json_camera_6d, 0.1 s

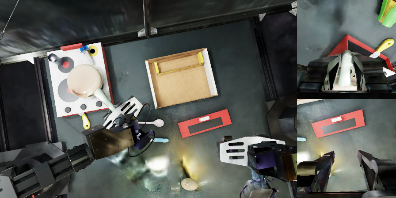R 239 117 562, 1 4 100, 100 -3 -1, 41. L -116 36 676, -29 -20 94, -69 72 -6, 15. Camera 767, 0 -7 -100
{"right": {"position": [0.239, 0.117, 0.562], "rotation": [-0.029, -0.999, 0.042, 0.999, -0.030, -0.012], "gripper": 0.041}, "left": {"position": [-0.116, 0.036, 0.676], "rotation": [0.658, 0.667, 0.350, -0.695, 0.717, -0.058], "gripper": 0.015}}

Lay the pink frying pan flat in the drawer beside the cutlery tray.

{"right": {"position": [0.236, 0.111, 0.560], "rotation": [0.023, -0.997, 0.078, 0.999, 0.020, -0.032], "gripper": 0.054}, "left": {"position": [-0.112, 0.036, 0.664], "rotation": [0.670, 0.652, 0.356, -0.691, 0.723, -0.025], "gripper": 0.000}}
